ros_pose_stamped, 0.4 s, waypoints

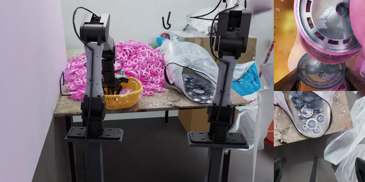R 274 -280 306, 44 -1 -90, -1 -100 1, 98. L 320 214 27, 5 -7 -100, -67 -74 2, 57. Camera -869 18 554, 92 6 -38, 6 -100 1
right_pose: {position: {x: 0.2743, y: -0.2801, z: 0.3064}, orientation: {x: 0.974, y: -0.006, z: 0.227, w: 0.004}}
right_gripper: {position: 0.0978}
left_pose: {position: {x: 0.3199, y: 0.2143, z: 0.0271}, orientation: {x: 0.933, y: -0.357, z: 0.034, w: 0.024}}
left_gripper: {position: 0.0572}

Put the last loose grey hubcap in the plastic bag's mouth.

right_pose: {position: {x: 0.2743, y: -0.2800, z: 0.3065}, orientation: {x: 0.974, y: -0.005, z: 0.228, w: 0.004}}
right_gripper: {position: 0.0981}
left_pose: {position: {x: 0.3214, y: 0.2196, z: 0.1409}, orientation: {x: 0.937, y: -0.345, z: 0.063, w: -0.006}}
left_gripper: {position: 0.0541}
